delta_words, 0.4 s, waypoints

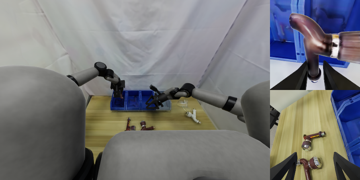R 82 466 304, -85 48 -21, 7 50 86, 57. L -120 476 446, 8 98 16, -99 9 -7, 24. Base. Camera 617, 0 72 69, 100 1 0

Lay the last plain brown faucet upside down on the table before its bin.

R right 49 up 29 away 45 tipnear 10 cw 8 tipleft 20 open 1 L right 43 up 22 away 2 tipnear 6 ccw 8 tipright 19 close 24 B500500500
